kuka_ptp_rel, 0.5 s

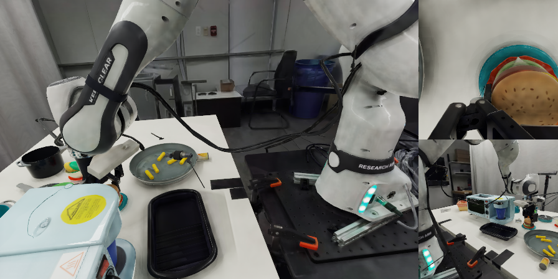R joints -9 45 1 -99 0 145 21, 652 -102 30, 0 0 -100, 49 87 0, 72. Camera 376 377 461, -6 -88 -47, -100 9 -4

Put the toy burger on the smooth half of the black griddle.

PTP_REL {A1 0.49, A2 -8.92, A3 -0.18, A4 -9.03, A5 0.24, A6 0.12, A7 1.39}
GRIP(32.3)
